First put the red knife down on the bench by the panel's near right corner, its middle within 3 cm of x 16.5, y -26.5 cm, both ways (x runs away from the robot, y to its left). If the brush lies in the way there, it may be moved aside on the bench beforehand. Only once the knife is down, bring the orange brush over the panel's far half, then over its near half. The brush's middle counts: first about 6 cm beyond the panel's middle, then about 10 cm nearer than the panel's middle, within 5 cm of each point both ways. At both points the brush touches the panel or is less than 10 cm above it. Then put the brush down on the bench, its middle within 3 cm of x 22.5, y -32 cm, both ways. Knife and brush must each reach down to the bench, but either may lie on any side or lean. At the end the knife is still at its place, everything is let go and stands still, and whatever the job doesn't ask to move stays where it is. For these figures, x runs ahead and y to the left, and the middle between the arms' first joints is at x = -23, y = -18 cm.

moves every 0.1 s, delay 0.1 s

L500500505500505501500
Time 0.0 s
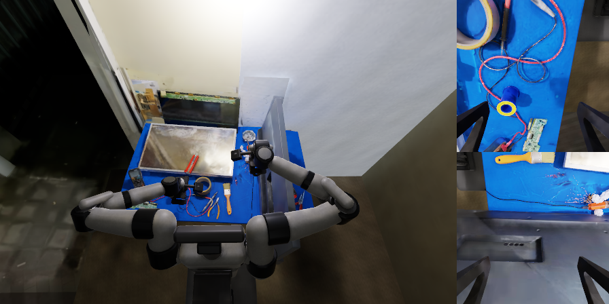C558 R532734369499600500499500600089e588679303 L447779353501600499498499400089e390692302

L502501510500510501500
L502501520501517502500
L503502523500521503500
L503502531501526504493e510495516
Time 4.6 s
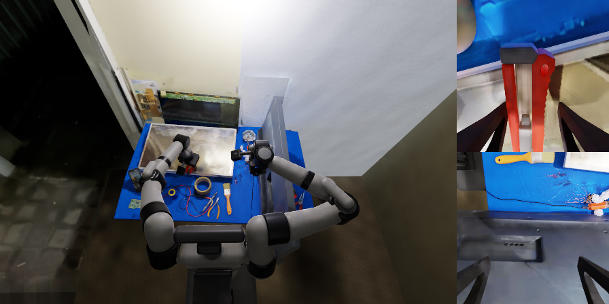C558 R532734369499600500499500600089e588679303 L451800407501600506407499536036e430712340

L499500500500500500464
L500499501500500501466
L499499501501500501466
L499500500500500500466
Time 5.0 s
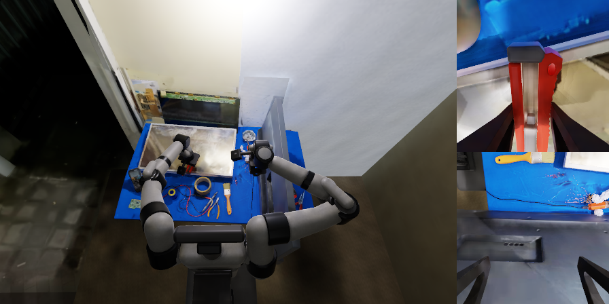C558 R532734369499600500499500600089e588679303 L451799408501600506407499536034e430712340

hold
hold
hold
hold
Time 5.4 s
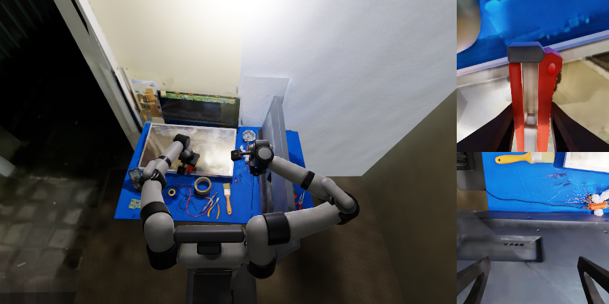C558 R532734369499600500499500600089e588679303 L451799408502600506407500536034e430711340

hold
L502492499
L503484498
L512476494500499500490
L520472492500498500490
L536482483499495500490
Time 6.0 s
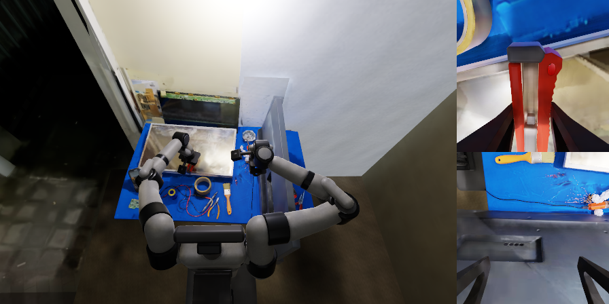C558 R532734369499600500499500600089e588679303 L456792405501600505406499533034e428707339

L546492479499493500490e502482499
L553498475499492500490e505486499
L555497476499492500490
L560495475499492499490
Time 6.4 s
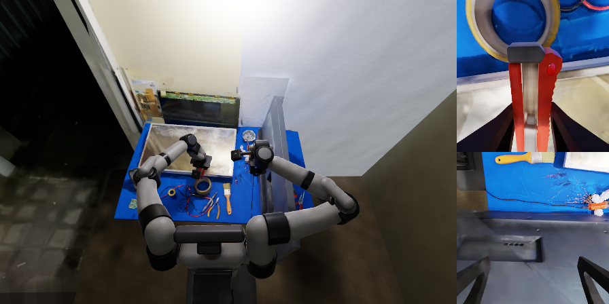C558 R532734369499600500499500600089e588679303 L474791396499600503402499521034e429703339

L559497474499492499490
L559499471499492499490
L558499472499492499490
L555499473498493499490
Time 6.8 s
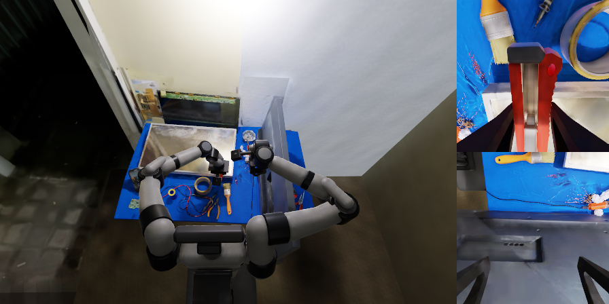C558 R532734369499600500499500600089e588679303 L497791386499600503400499508034e433703340

L551500474498493499490
L541505477498495499490
L533508479498497499490
L519511487498498499490
